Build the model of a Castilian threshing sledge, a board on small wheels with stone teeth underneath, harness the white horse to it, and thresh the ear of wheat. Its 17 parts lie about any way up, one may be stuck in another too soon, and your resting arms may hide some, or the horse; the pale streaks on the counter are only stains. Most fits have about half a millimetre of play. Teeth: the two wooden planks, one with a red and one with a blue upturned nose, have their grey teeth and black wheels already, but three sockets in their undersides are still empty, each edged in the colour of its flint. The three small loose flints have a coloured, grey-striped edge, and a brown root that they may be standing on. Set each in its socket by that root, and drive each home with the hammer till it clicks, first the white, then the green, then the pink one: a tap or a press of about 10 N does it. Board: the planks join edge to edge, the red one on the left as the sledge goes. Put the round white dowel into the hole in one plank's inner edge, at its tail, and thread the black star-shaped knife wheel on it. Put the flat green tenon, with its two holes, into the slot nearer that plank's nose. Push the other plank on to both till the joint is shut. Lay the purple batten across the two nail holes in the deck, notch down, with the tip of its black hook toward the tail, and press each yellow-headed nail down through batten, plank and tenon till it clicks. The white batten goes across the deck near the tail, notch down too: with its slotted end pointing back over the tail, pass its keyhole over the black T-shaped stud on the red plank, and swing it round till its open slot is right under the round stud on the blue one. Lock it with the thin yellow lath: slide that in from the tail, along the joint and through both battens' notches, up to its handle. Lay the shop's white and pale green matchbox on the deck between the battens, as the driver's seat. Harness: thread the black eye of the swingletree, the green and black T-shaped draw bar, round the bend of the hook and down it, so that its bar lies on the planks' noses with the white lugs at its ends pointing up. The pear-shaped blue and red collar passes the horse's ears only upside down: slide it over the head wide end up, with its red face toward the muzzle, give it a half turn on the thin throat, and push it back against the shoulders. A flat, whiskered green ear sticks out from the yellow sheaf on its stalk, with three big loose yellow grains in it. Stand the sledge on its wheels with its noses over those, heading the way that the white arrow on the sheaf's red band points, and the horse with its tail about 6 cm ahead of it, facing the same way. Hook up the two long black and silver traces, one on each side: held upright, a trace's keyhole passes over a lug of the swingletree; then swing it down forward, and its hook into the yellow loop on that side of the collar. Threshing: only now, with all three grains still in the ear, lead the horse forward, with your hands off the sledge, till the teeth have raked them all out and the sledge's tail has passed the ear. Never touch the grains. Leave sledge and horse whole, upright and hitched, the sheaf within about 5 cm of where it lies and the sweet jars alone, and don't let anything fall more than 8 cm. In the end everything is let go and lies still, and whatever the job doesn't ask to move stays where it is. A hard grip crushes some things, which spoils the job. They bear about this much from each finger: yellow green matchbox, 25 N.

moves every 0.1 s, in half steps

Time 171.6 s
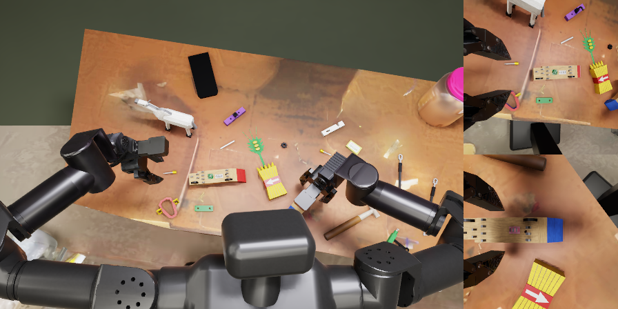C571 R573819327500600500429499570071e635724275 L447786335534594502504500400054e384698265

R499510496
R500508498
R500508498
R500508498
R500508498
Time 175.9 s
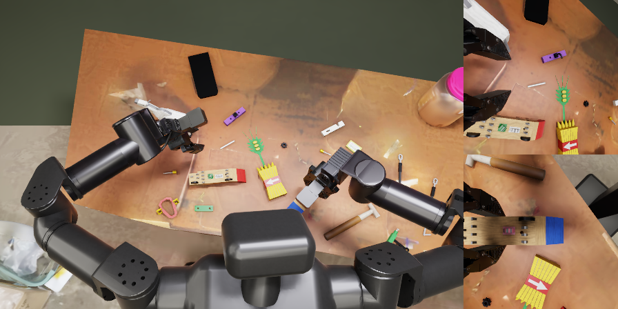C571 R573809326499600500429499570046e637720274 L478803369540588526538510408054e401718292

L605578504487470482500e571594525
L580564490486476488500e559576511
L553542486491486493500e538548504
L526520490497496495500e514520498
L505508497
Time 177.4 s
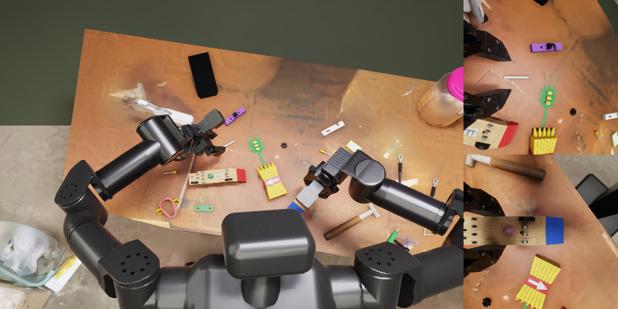C571 R573809326499600500429499570046e637720274 L493815370543586527552501415044e413732295

L514526500498500500483
L514524500498500500493
L513524506
L516526502
L510518500
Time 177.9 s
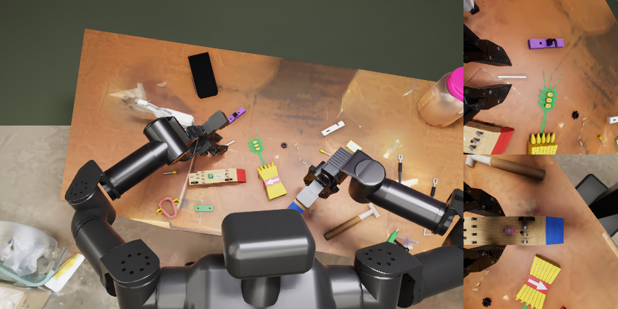C571 R573809326499600500429499570046e637720274 L496821371543586527552500415032e417735297

L506514499
L506514499
L507514497
L507514497
L504516499
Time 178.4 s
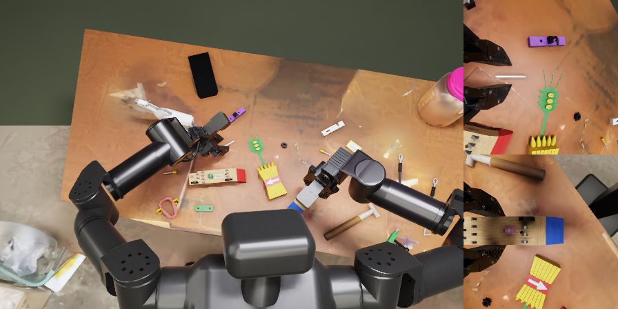C571 R573809326499600500429499570046e637720274 L497824372543586527552500415032e419736297

L504516499
L502510498498502500467
L503504496498502500467
L502500500500500502476
L502498500502500502494
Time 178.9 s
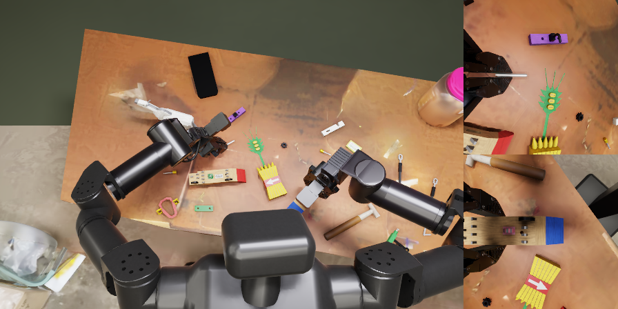C571 R573809326499600500429499570046e637720274 L497826371543587526552500414006e419736297

L502498500500500500495
L502500498500500500495
hold
hold
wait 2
L500468498
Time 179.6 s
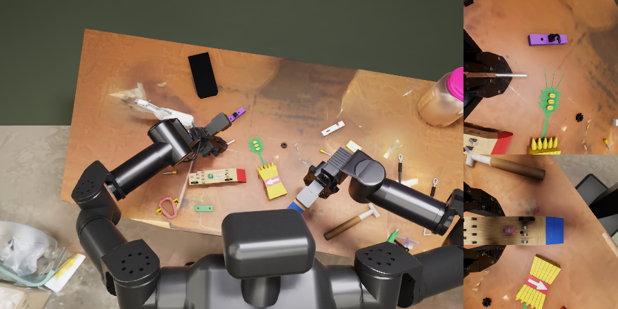C571 R573809326499600500429499570046e637720274 L497825371542587525552500414006e419736297

L500438500
L498416514
L496414516
L496446512
L498478510
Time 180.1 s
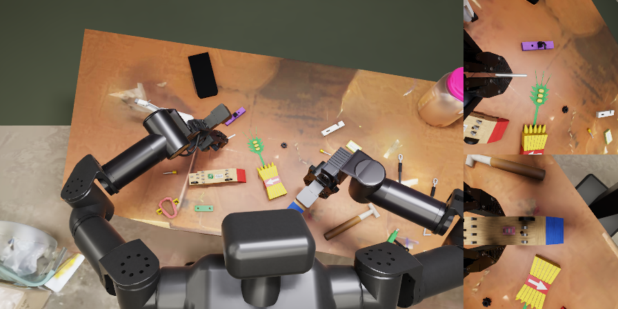C571 R573809326499600500429499570046e637720274 L497811371543587526552500414006e416731299

L497496504
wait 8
R484500510505494505490e497500504
R440494531514478512490e491502521
R389484550525458520490e479502545
R342470554534438530490e469496566
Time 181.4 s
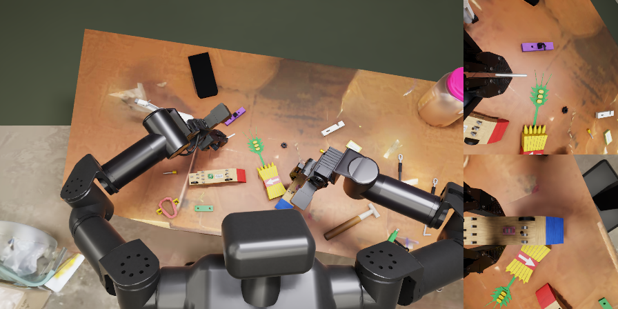C571 R556807333485598512417481552046e634719280 L497810372543587526552500414006e416731299

R322458535536426532490e461484579
R329454506532420529490e457470584
R356458478525420524490e455458582
R399470460516428515490e459454570
R442482459511444506490e465456553
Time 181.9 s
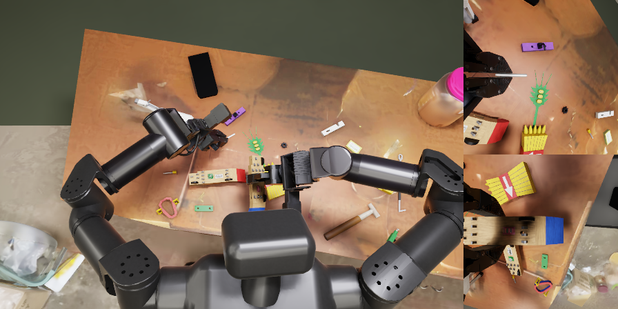C571 R520797330454588511412456485046e625712298 L497810372543587526552500414006e416731299

R474492474506466501490e479470533
R493498491502486498490e490486515
hold
hold
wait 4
L504466476494502501494
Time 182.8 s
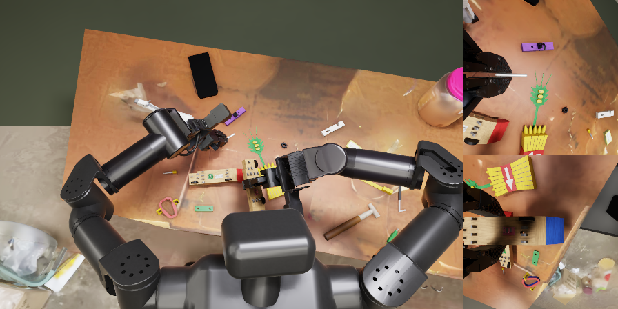C571 R518797327453588507414456475046e622709301 L497810370542587524552499414006e416730299

L507432455488504502494
L512416459490504502494
L512422461490504502494
L513434455488506502494
L517438456488506502494
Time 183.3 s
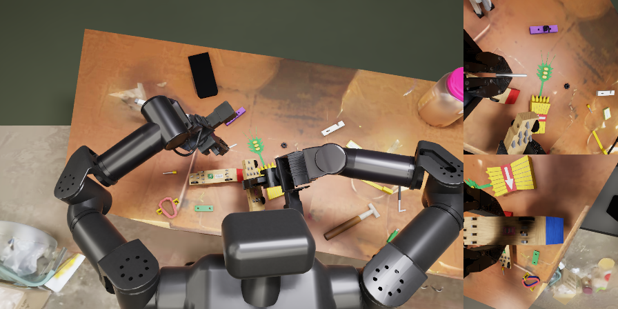C571 R518797327453588507414456475046e622709301 L498794356540591510549488413006e416725302

L515446456487504504494e510466526
L517450456488504502494e510462526
L505464466489504504494
L509474471491504503494
L510480475493502503494
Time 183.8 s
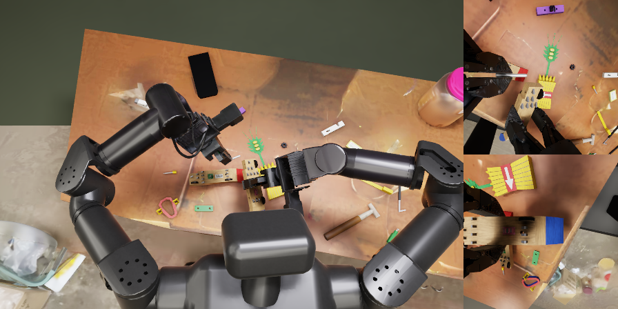C571 R518797327453588507414456475046e622709301 L501784344537593498546479414006e418720307

L508486487e498466512
L505492491496502501494e492458511
L493496491
L501494492498500502494
L504498488496500501494
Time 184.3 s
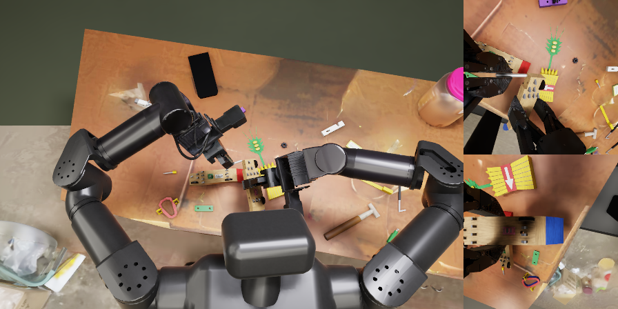C571 R518797327453588507414456475046e622709301 L502783340536593493545476414006e418714309

L504498488496500501494e495466507
L504498488496502501494e493458507
L493496495
L500494498
hold
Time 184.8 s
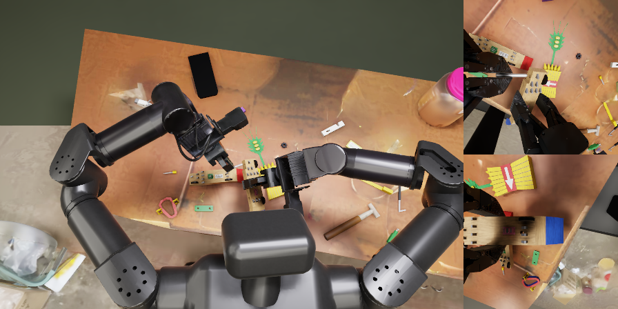C571 R518797327453588507414456475046e622709301 L502782337535593491545475414006e418709310

hold
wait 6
L504502501498500500494
L506506501
L508508501
L508508499498498502494e505472509
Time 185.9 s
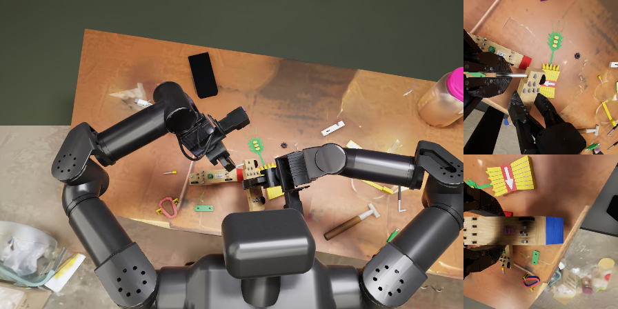C571 R518797327453588507414456475046e622709301 L504783337535593490545474415006e418709310

L506506499e501464508
L497500506
L499498506
L502502502
L504502503e499478504
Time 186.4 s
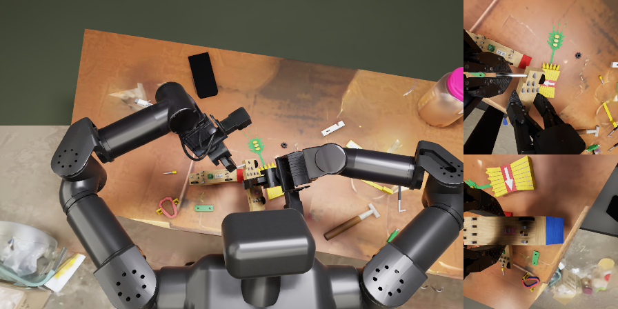C571 R518797327453588507414456475046e622709301 L504784337535593489546473415006e419705311

L504502503e499474504
hold
L500500500
hold
L500502498
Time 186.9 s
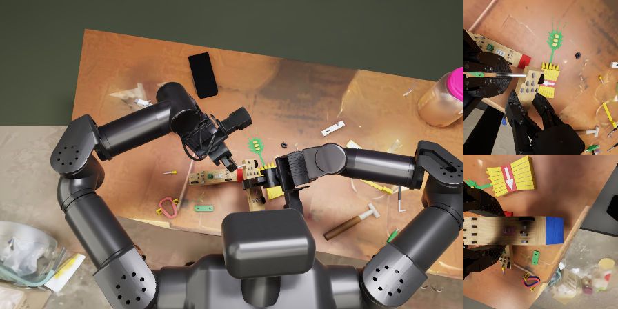C571 R518797327453588508414456475046e622709301 L505784338534593490546474415006e419702312

Le498486500
L498504498e498484500
L496504497
L496504497
L496504497
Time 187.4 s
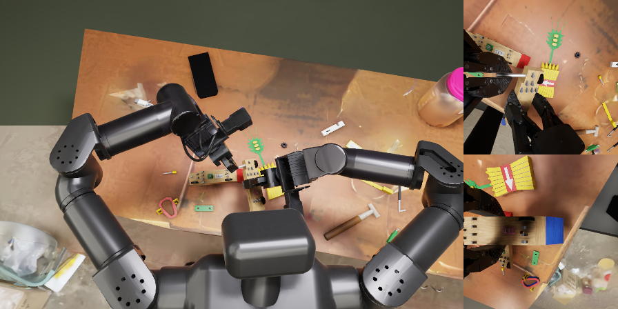C571 R518797327453588507414456475046e622709301 L505784337535593490546474415006e419700312

L497506495
L499506496
L498506498
L498506498498502502494e507486505
L500504498495504503494e515482510
L500500502495504507494
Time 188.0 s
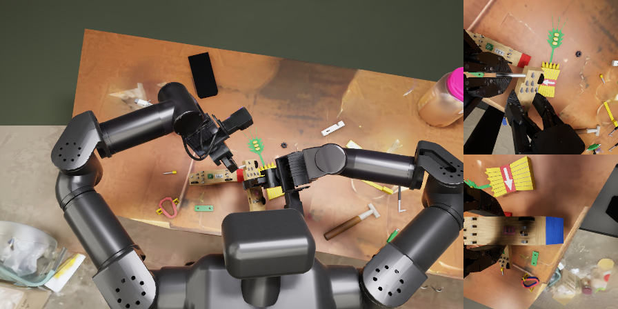C571 R518797327453588507414456475046e622709301 L505784337534593488545473415006e420698313

L500500502495506509494
L502500502495506509494
L501500504494506511494
L501500504494506511494e542470519
L503498505495508509494e542464517
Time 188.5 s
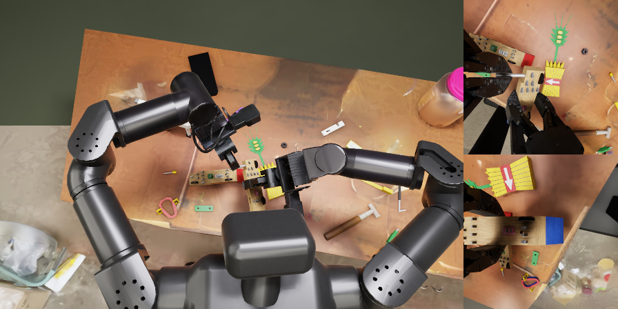C571 R518797327453588507414456475046e622709301 L505784338526595482543472414006e428694317

L501498504494508511494
L501498504494508511494
L504498503495506509494
L502500502495506509494e543470509
L504500503497504506494e532468505
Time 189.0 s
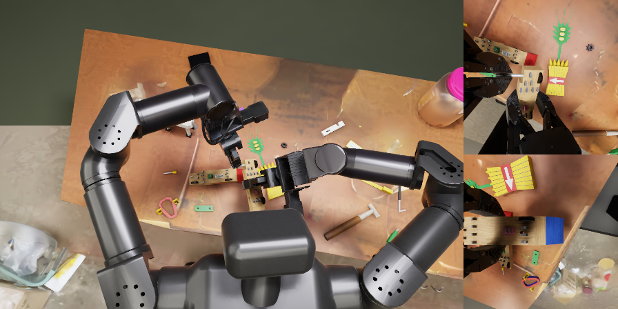C571 R518797327453588507414456475046e622709301 L506783339517595476540471413006e439688321

L501500504
L503502505500502502494
L507502505498504502494
L508504503500502500494e512488502
L508504501503498496494e498488498
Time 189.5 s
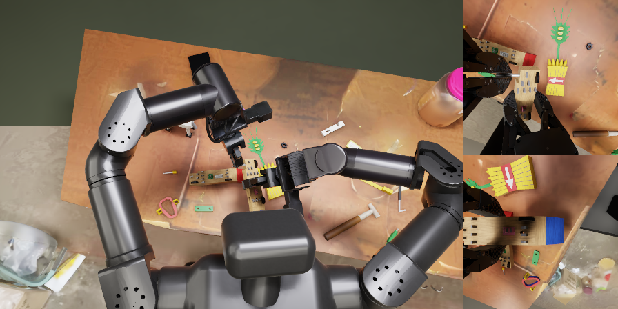C571 R518797327453588508414456475046e622709301 L508784340516596475539471413006e443685321

L504504501502494498494
L506502501502494502494
L508502501499498504494
L510504504497502504494
L510506504
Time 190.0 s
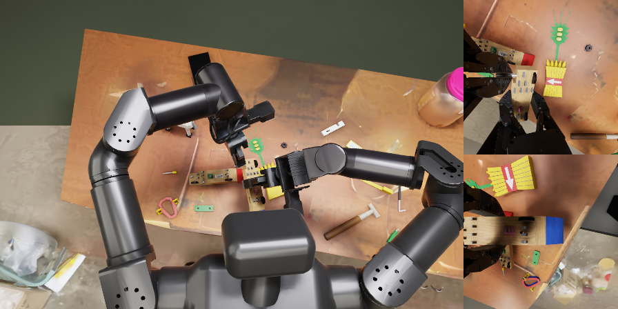C571 R518797327453588508414456475046e622709301 L509784340515596476541472413006e445684322

L510506504500502498494e510496502
L506504501e504494501
hold
hold
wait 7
L502500500500500500514
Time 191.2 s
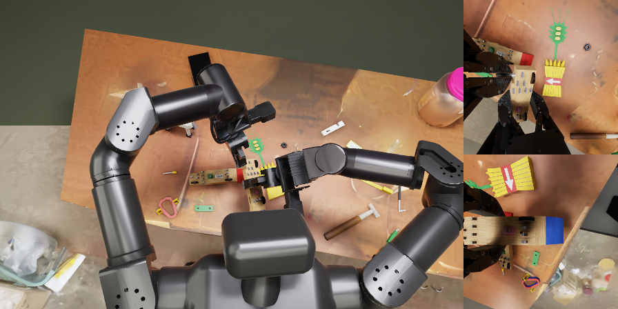C571 R518797327453588508413456475046e622709301 L510785340515596476540471413007e446683322

L502500500500500500508
L502500500500500500505
R504504501
R502504500
R502504500
L495480505
L492458511
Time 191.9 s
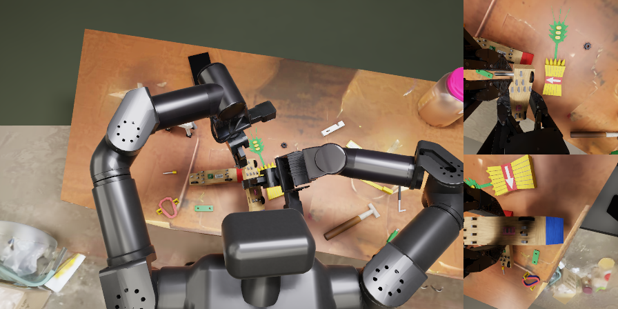C571 R517796327453588507414456475046e622709302 L510784340515596475540471413013e446683322

L491444519502500498522
L491444521502500498522
L492466513502500500517
L497488508502500500507
hold
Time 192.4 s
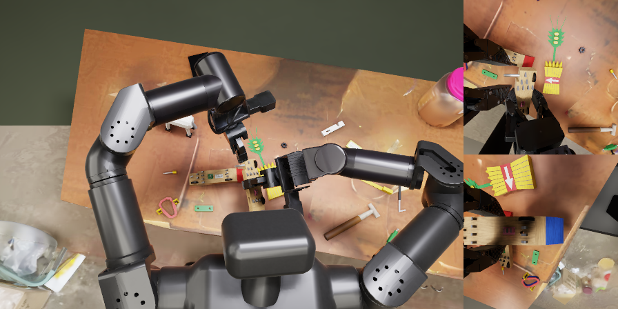C571 R518797327453588507414456475046e622709302 L509774343516596476540471413034e445677320

hold
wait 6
R522494503e513488492
R570478505503498496490e539458470
R620456507503498494490e566432439
R632440500502502498490e574426414
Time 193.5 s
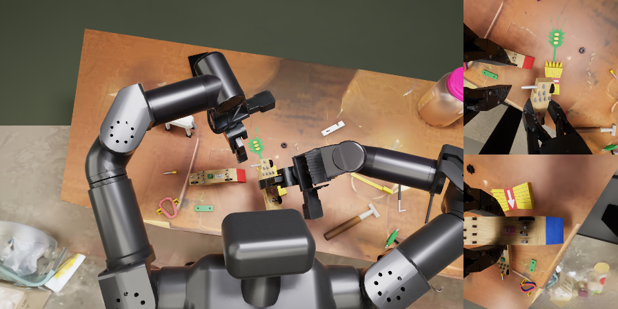C571 R534792327455589507413458473046e630701294 L509774343516596476540471413035e445677320

R609436491502504502490e564442411
R567452488499504504490e541466433
R525476498e517486470
R504492499
R498496498
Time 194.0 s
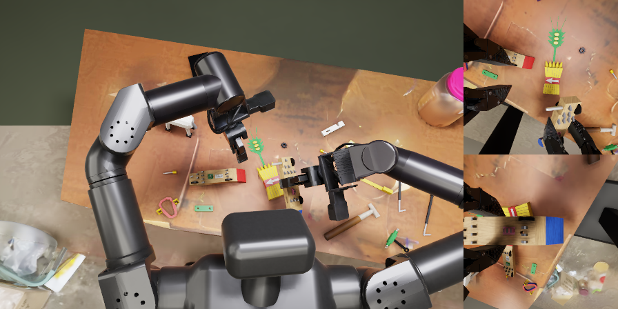C571 R545785325453588507413456475046e638694283 L509774343516596476540471413035e445678320

R500496498
hold
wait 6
L506506503e500506502
L520522513505500493500e499522504
L543546525511502483500e493544507
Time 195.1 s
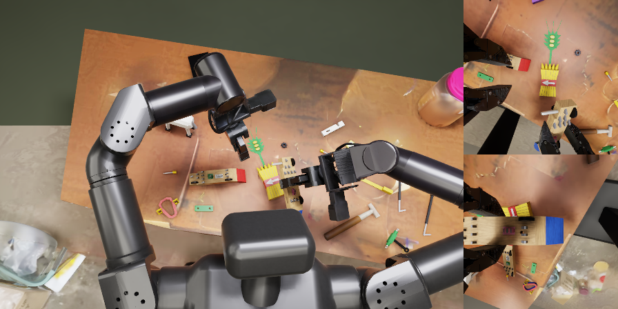C571 R545784325453588507414456475046e638694283 L512777347519596480538474412035e445681321

L560568534514504478500e491568509
L575582536514502472500e491588507
L587590538517500466500e488604502
L589592540520496463500e483616493
L590588534520492461500e482624483
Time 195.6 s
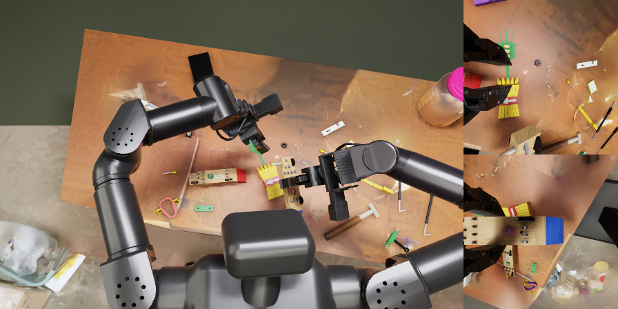C571 R545784325453588507414456475046e638694283 L532795361545589500531484406035e441703320

L582582531522490461500e482628471
L571576525522486461500e482628461
L554568517520484463500e482622449
L535562508519482467500e481614440
L520552501517480470500e482602436
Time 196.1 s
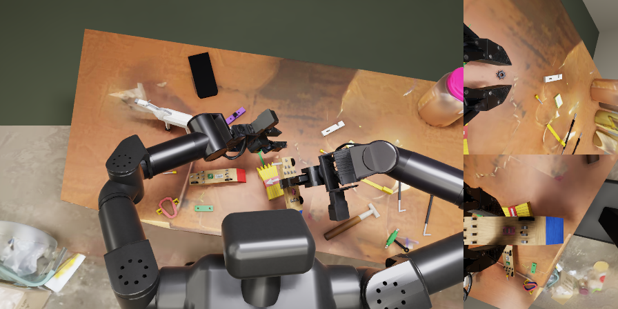C571 R545784325453588507414456475046e638694283 L547807371568569525538496408035e437729312

L507546493514482474500e484588435
L498538488514484478500e486574437
L490534484511486483500e486558445
L489526482506490489500e491542456
L492518489503494492500e494524473
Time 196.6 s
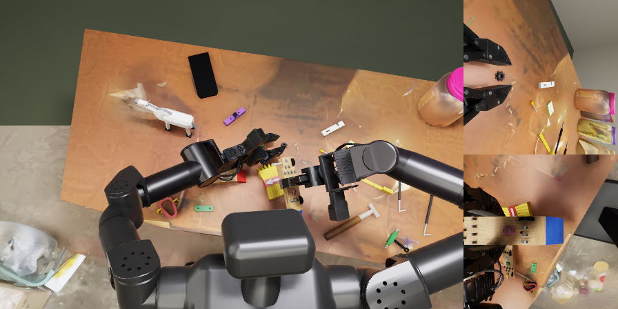C571 R545784325453588507414456475046e638694283 L547814370575551542549501413035e434745298

L497508493e498510488
L498506498
L498504498
L498504498
L500504498
L500504498
L501502496
L501502496
L501502496
L501504496
L501504496
L501504496
L502502498
L502502498
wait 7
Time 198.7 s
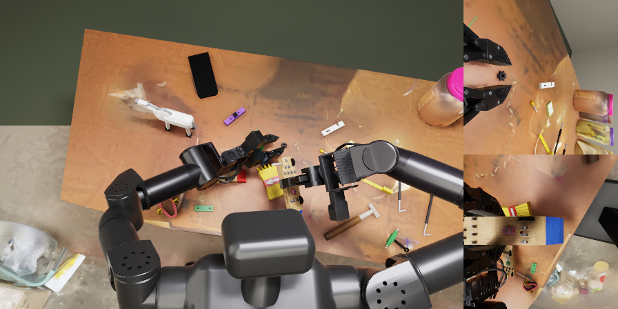C571 R545784325453588507414456475046e638694283 L547815370575550543550500413035e434747297

L511512506500500500514
L521526511500500500514
L517520505500502500511
L516518502
L515518506
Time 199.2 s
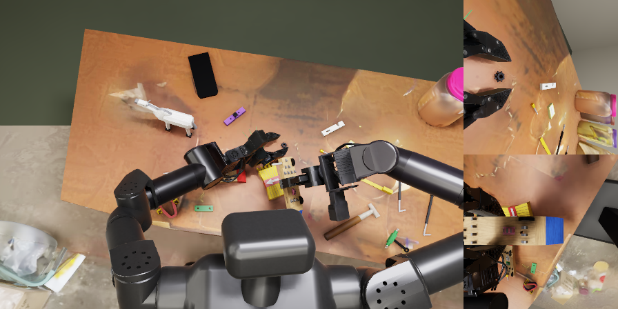C571 R545784325453588507414456475046e638694283 L550819372575550543550500413048e439748297

L517518505
L512512502
L508512501
L506514503
L506512501
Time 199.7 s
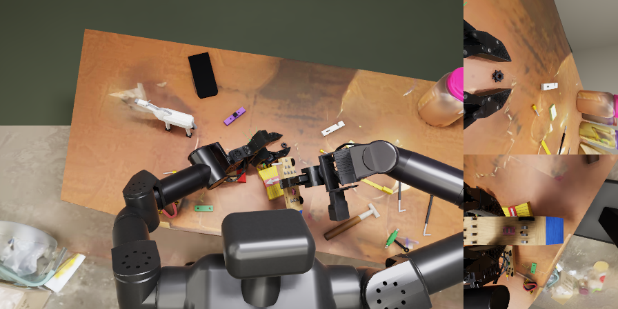C571 R545784325453588507414456475046e638694283 L553822373575550543549500413048e444749297

L506512501
L508512501
L506512501
L504508499498500502460
L502504498498500502460
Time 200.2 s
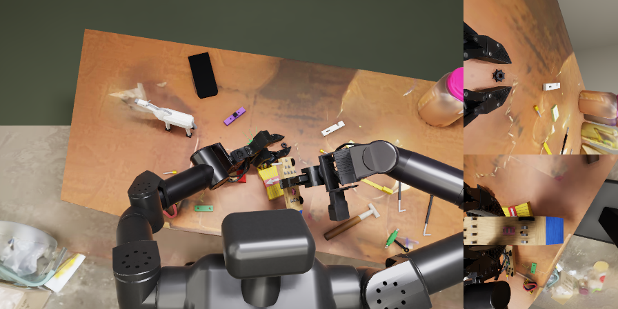C571 R545784325453588507414456475046e638694283 L554825374575550543550500413032e447750297

L502500500500500500460
L500500500500502500477
L500500500500502500477
L500500500500500500477
hold
